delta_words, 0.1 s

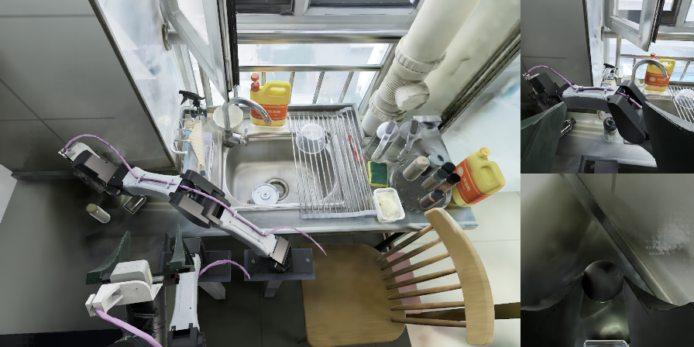R -518 856 450, -71 53 47, 54 -2 84, 43. L -182 503 150, -13 -18 97, 99 0 14, 87. Camera 962, 2 88 48, 100 -2 0

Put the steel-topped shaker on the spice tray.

R right 8 up 52 near 7 tipaway 1 tipleft 2 close 43 L open 1
